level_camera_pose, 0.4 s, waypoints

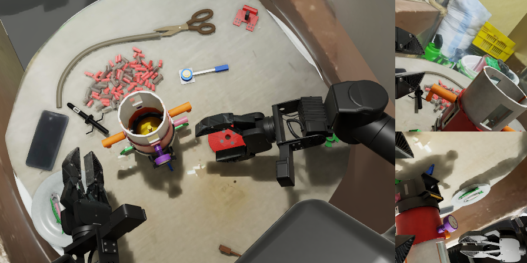R 0 889 166, -91 38 -15, -41 -85 33, 108. L -230 816 130, -22 33 92, 64 76 -12, 30. Camera 1005, 0 98 22, 100 0 0
R500722292409538485459415533108 L443704282478533592564576488030

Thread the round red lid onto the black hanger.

R511734295425566493444441558108 L442701288469554579587550500031
